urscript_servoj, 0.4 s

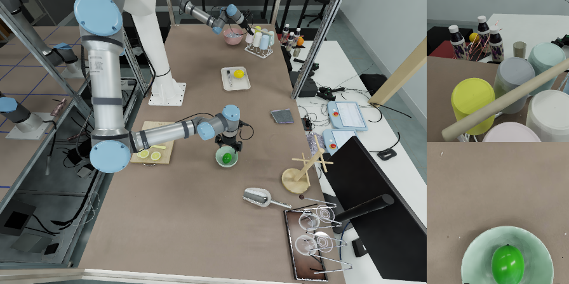R joints 64 -91 102 -78 129 -35, 480 -592 119, 0 0 -100, 93 -36 0, 88. L joints -61 -96 -88 -132 -86 -61, 684 654 173, 66 28 -70, 29 -95 -10, 64. Camera 448 -1142 1009, -5 56 -83, 100 5 -3
servoj([1.1184, -1.5873, 1.7872, -1.3681, 2.2557, -0.6140]) # right
rq_move(0) # right
servoj([-1.0715, -1.6818, -1.5363, -2.3094, -1.5059, -1.0560]) # left
rq_move(68) # left

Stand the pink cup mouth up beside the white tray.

servoj([-1.1081, -1.6670, -1.6241, -2.2374, -1.5327, -1.0312]) # left
rq_move(186) # left
